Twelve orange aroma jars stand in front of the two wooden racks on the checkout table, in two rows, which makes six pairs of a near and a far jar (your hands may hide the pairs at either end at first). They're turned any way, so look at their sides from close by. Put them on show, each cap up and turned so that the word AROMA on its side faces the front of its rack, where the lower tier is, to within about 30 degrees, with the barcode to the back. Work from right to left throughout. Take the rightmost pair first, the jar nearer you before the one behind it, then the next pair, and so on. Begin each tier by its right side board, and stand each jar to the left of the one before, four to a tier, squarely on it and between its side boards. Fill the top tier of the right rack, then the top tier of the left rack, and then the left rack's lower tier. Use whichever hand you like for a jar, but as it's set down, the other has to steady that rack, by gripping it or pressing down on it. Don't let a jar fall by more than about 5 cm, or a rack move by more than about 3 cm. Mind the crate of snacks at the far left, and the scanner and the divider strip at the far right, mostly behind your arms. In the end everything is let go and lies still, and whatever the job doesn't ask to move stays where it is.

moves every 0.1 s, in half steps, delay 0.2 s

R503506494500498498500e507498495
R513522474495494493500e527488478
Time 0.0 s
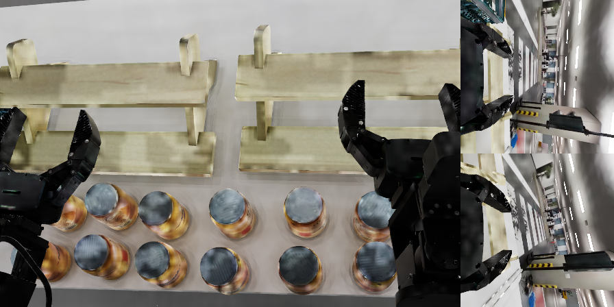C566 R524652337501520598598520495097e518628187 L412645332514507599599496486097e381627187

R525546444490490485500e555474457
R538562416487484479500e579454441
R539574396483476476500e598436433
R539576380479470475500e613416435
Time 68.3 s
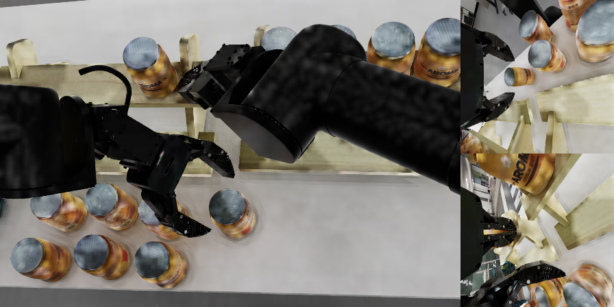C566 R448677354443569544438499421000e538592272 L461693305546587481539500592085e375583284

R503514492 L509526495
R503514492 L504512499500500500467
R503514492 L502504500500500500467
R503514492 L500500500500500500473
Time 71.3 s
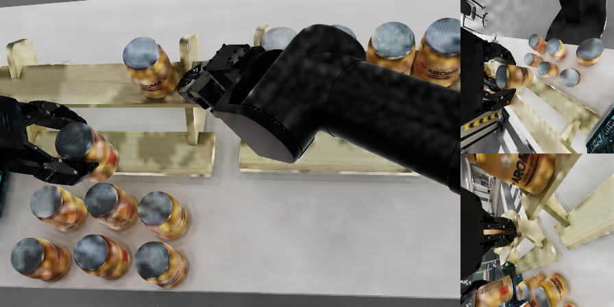C566 R448677354443569544438499421000e538592272 L415663325546587519460501592065e337565264

R503514492 L506482580502478500490
R503514492 L506486578502480500490
R503514492 L506488580502480500490
R503514492 L508490576502480500490
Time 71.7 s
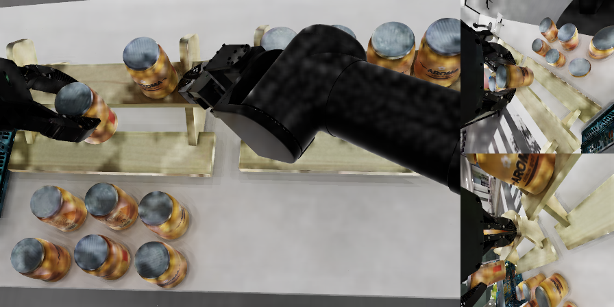C566 R448677354443569544438499421000e538592272 L416661339542587525448501585065e341565269

R503514490 L504492548502488500490e522514515
R503514492 L503500540502490500490e520516514
R503514492 L505508540500488498490
R503514490 L507508541500490500490
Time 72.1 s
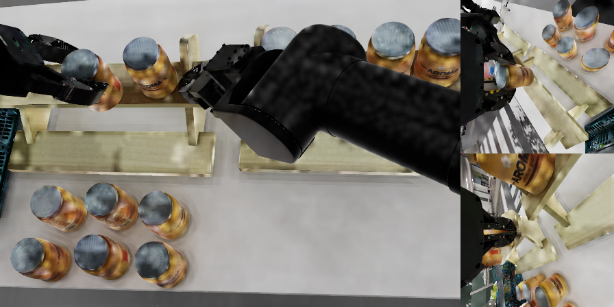C566 R448677354443569544438499422000e538592272 L416660351539587531438500578065e348567274

R503514492 L505504538502492500490
R503514492 L501500524
R503514490 L502506512
R503514492 L503512506
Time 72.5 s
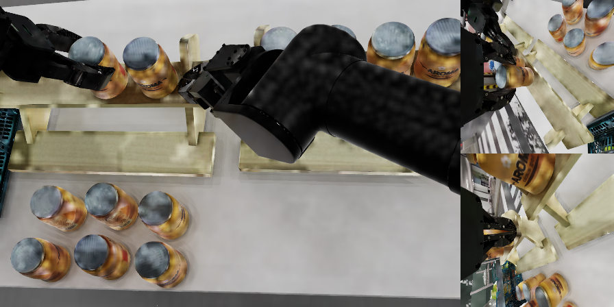C566 R448677354443569544438499422000e538592272 L417662357537587533434500575065e352569277

R503514492 L502514502
R503514490 L500514502
R503514492 L500514502
R503514492 L500512502
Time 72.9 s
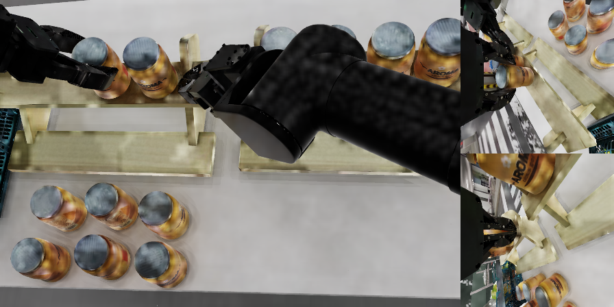C566 R448677354443569544438499422000e538592272 L418664358537587533433500575065e353570277

R503514490 L500512502
R503514492 L500506502
R503514492
R503514490
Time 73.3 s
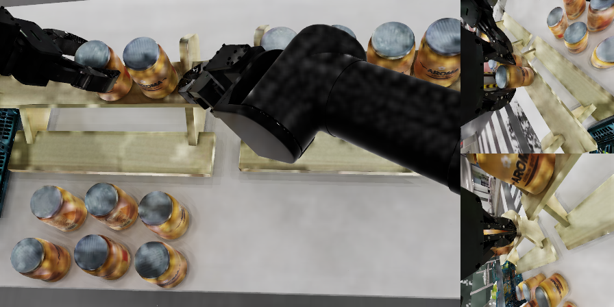C566 R448677354443569544438499422000e538592272 L418666359537587534433500575065e354572278

R503514492
R503514492
R503514490
R503514492
R503514492
R503514490 L500502500500500500514
R503514490 L500502500500500500509
R503514492 L500500500498500500506
R503514492
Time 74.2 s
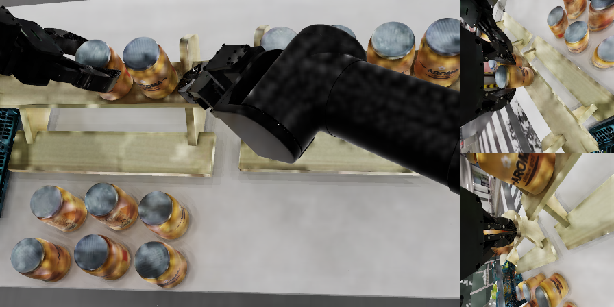C566 R448677354443569544438499422000e538592272 L418667359537586534433500575068e354572278

R503514490
R503514490
R503514490
R503514492 L489474491500498500506
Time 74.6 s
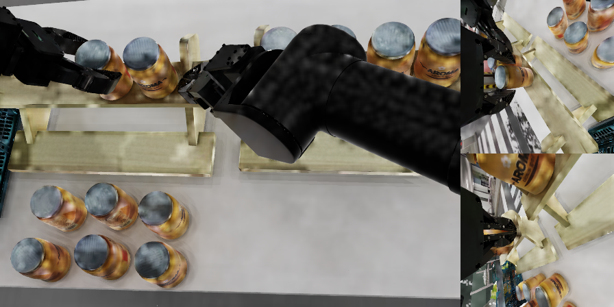C566 R448677354443569545438499422000e538592272 L418667359537587533434500575073e353571277

R503514492 L479452481500498500506
R503514490 L477436461502494500505
R503514490 L482436442502488500500
R503514490 L499470430500488498500
R503514492 L515500429502490498500
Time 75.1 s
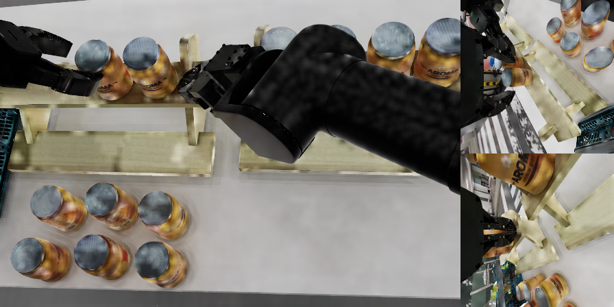C566 R448677354443569545438499422000e538592272 L412657351534587535429500570078e346568272

R503514492 L520520425500490498500
R503514490 L520530425498488498500
R503514490 L523532432500486500500
R503514490 L525536430498486500500
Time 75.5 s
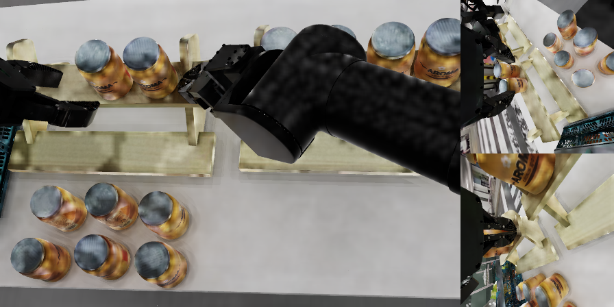C566 R448677354443569545438499422000e538592272 L414658340532587539423499564078e339569266

R503514490 L518524453498494498500
R503514490 L514526454498492498500
R503514490 L515530448500486500500
R503514490 L525540426498486498500
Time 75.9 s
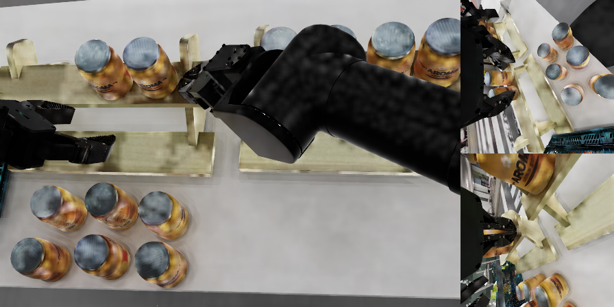C566 R448677354443569545438499422000e538592272 L418663330527586543417499556078e337574262

R503514490 L516526450498492498500e496530482
R503514490 L516526450498492498500e498530482
R503514490 L517526447500486500500
R503514490 L525538426498486498500
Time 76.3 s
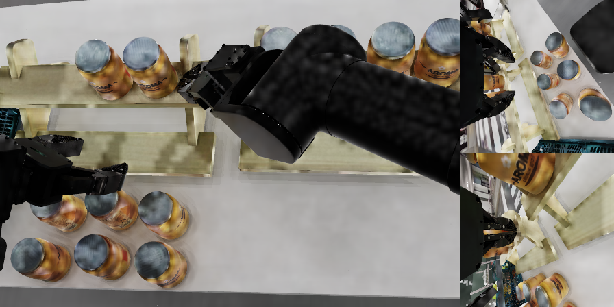C566 R448677354443569545438499422000e538592272 L420669320524586545412499548078e336579259

R503514490 L518526449496494499500
R503514490 L518526449496494499500
R503514490 L518528449500488500500
R503514490 L526540424498486498500
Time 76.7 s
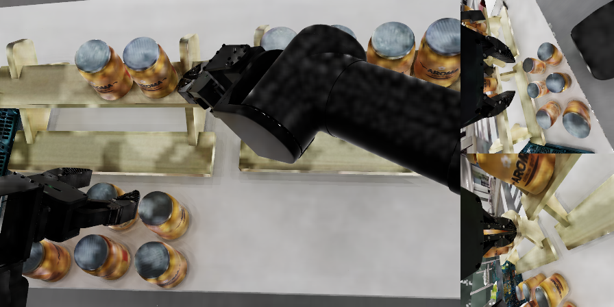C566 R448677354443569545438499422000e538592272 L423674311520587546409499542078e337584257

R503514492 L519526447498492498500
R503514490 L517526447498494498500
R503514490 L517528447500488500500
R503514490 L523536428496488499500
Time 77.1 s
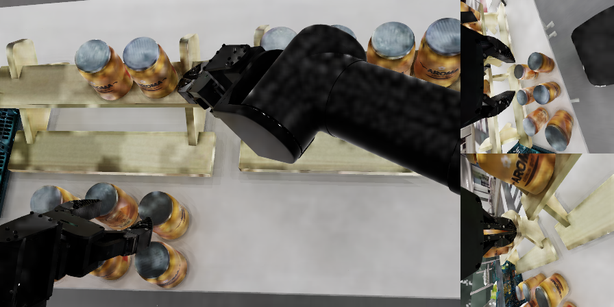C566 R448677354443569545438499422000e538592272 L426679301516586548406499534078e338590255

R503514490 L518524449496494499500
R503514490 L513520460498496498500
R503514490 L514516466500496500500e510530481
R503514490 L513520460498496500500e510530481
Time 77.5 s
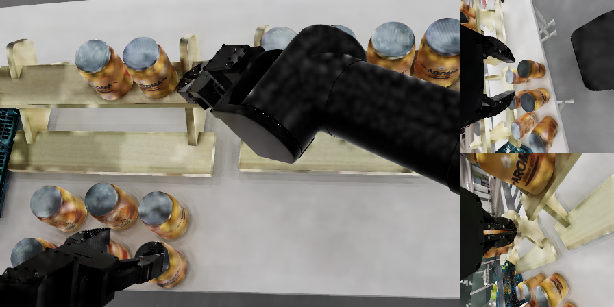C566 R448677354443569545438499422000e538592272 L429684292513586548404499527078e341596253

R503514492 L512514470
R503514492 L507510479500496498500
R503514490 L506510481
R503514490 L506510481
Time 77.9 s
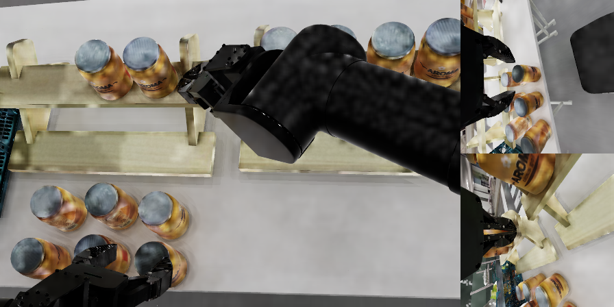C566 R448677354443569545438499422000e538592272 L431687286512586549403500524078e342601250

R503514490 L504510483
R503514490 L504510485498498500500
R503514490 L504510485
R503514490 L505506489
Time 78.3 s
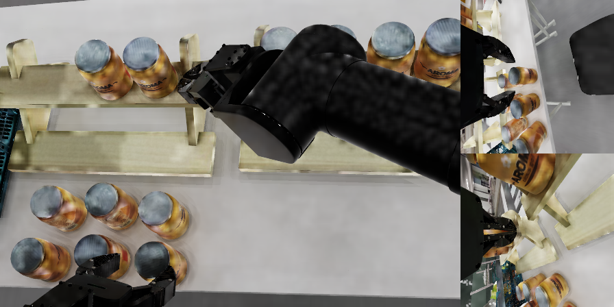C566 R448677354443569545438499422000e538592272 L432689283512587549403500524078e343602249

R503514490 L499504494
R503514490
R503514490
R503514490
